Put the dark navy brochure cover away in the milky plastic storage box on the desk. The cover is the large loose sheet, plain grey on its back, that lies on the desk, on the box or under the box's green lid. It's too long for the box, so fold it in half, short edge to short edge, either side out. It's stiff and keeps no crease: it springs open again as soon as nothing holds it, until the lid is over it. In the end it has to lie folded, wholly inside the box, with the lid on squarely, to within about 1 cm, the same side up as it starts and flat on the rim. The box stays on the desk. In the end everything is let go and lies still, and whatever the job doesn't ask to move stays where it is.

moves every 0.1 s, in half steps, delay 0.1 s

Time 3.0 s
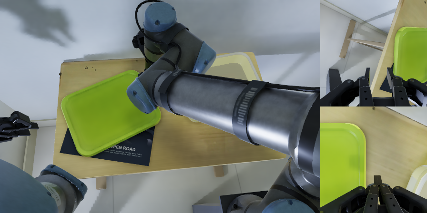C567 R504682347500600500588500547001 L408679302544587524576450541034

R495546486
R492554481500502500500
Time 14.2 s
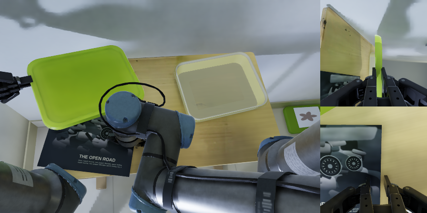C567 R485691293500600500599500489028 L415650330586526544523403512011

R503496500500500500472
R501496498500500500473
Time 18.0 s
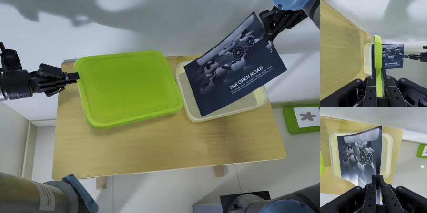C567 R581622352500600500597500525009 L449650333591526532524403509011

R620484530 L587498508500510500490
R618484529 L588498509500510500490
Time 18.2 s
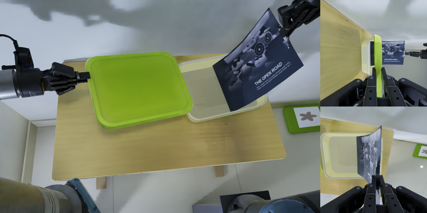C567 R592620355500600500597500525009 L457649334592526529524403508011

R590488523 L572500507500508500490
R567492518 L556498505498506499490
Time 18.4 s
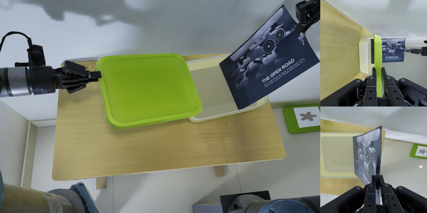C567 R602619358500600500597500525009 L465649335593526526525403508011

R530496507 L528500503
R515498504 L512502501
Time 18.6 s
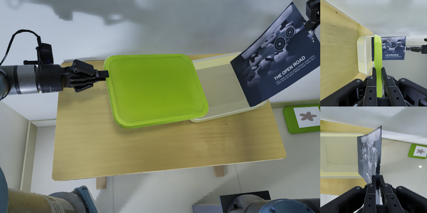C567 R608618359500600500597500525009 L469649335593526525525403507011

hold
hold
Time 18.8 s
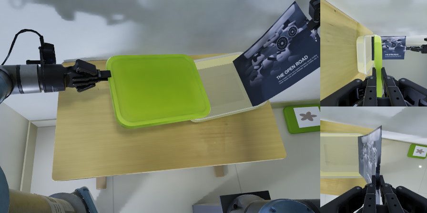C567 R609618359500600500597500525009 L470649335594526524524403508011

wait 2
R484498495
R469496492
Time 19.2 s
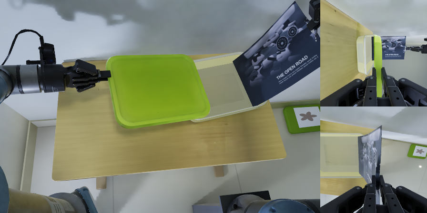C567 R608618359500600500597500525009 L470649335594526524524403508011

R433492482
R410488477
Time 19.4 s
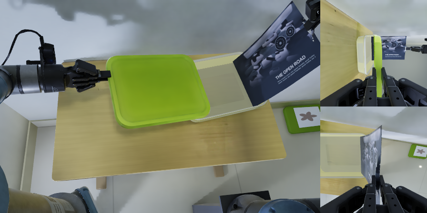C567 R605618358500600500597500525009 L470649335594526524524403508011

R389488472
R387492470
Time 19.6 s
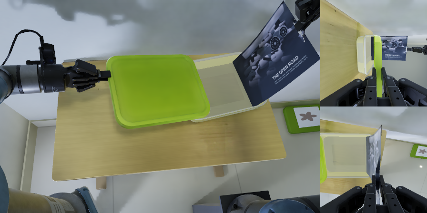C567 R596617356500600500597500525009 L470649335594526524524403508011

R384498468
R384502468
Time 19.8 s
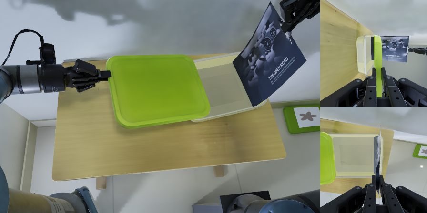C567 R588616354500600500597500525009 L470649335594526524524403508011

R384512468 L499486502
R386520469 L495474504502502501490
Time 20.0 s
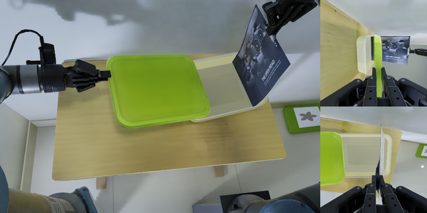C567 R575617351500600500597500525009 L470649335594525524524403508011

R411540476500502503492 L492464507
R438554483499502504492 L491464506
